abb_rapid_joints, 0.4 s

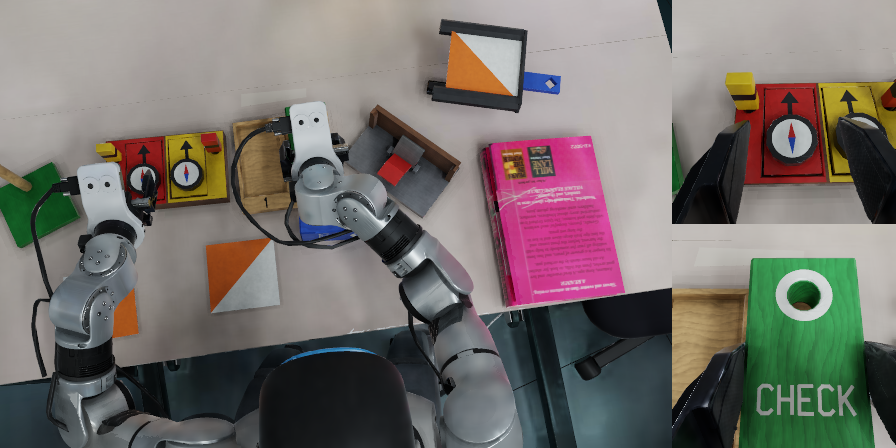R joints -65 -7 29 25 76 47 -63, 406 6 57, 70 4 -71, 5 -100 -1, 60. L joints -24 52 12 -15 -71 62 27, 362 252 106, 84 1 -54, 1 -100 0, 50. Camera 81 0 921, 22 -2 -97, -10 -100 0
T_ROB_R: MoveAbsJ [-64.7,-6.8,29.4,25.2,76.3,47.4,-63.5], vmax, fine, tool0;
T_ROB_R: g_MoveTo 60.0;
T_ROB_L: MoveAbsJ [-23.7,51.9,11.5,-14.7,-70.9,62.5,26.7], vmax, fine, tool0;
T_ROB_L: g_MoveTo 49.7;

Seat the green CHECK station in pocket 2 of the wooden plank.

T_ROB_R: MoveAbsJ [-65.4,-5.8,29.5,25.1,76.1,47.9,-64.2], vmax, fine, tool0;
T_ROB_R: g_MoveTo 45.7;
T_ROB_L: g_MoveTo 49.2;
